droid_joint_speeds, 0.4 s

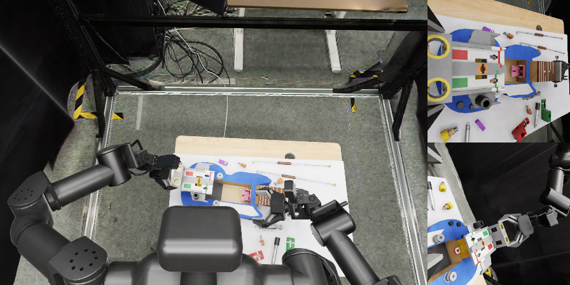R joints 31 -53 4 -117 -35 11 59, 237 -162 271, 4 94 -33, 92 -17 -36, 106. L joints -51 56 -85 -105 24 19 -42, 358 112 199, -7 -60 -80, -99 11 0, 88. Camera 59 -16 1364, 36 -1 -93, 3 -100 2

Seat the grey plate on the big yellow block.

[0.00, 0.00, 0.00, 0.00, 0.00, 0.00, 0.00, 0.00, 0.03, -0.03, -0.01, 0.06, -0.03, -0.05, 0.01, 0.56]
